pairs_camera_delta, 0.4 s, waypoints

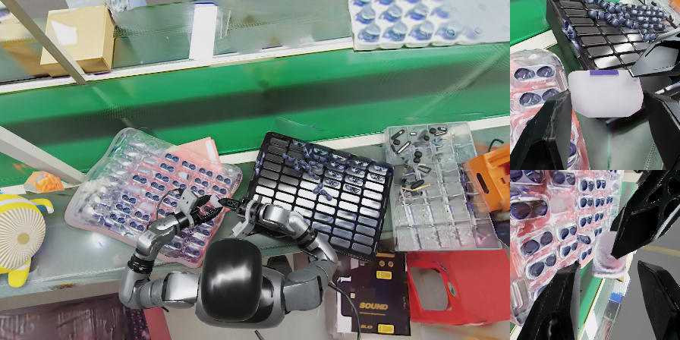R -92 102 982, -87 -15 48, -40 -35 -84, 40. L -125 102 986, 75 -38 53, 65 53 -54, 52. Camera 1139, 0 -30 -95

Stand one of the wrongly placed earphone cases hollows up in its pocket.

R: position x=-4 y=-1 z=+1 rotation rx=+0.7 ry=+0.1 rz=-0.1 grip=-30 | L: position x=+0 y=+0 z=+0 rotation rx=+0.0 ry=-0.1 rz=-0.1 grip=-9
